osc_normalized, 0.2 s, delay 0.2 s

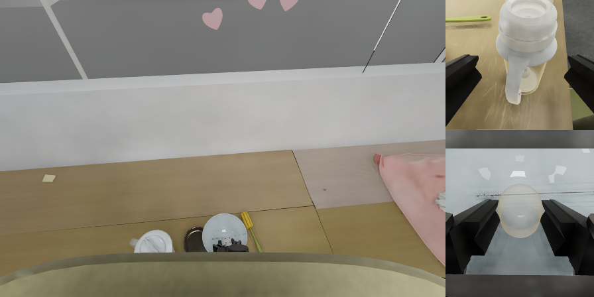R 425 -14 67, 57 9 -82, 14 -99 0, 41. L 254 -40 74, 20 -79 -57, -97 -25 0, 77. Base. Camera 117 -1 1032, 66 0 -75, 0 -100 0

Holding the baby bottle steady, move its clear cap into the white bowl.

[0.015, 0.003, -0.018, 0.001, -0.002, 0.006, 0.22, -0.013, 0.044, 0.030, 0.004, -0.003, -0.003, -1.00, 0.000, 0.000, 0.000]
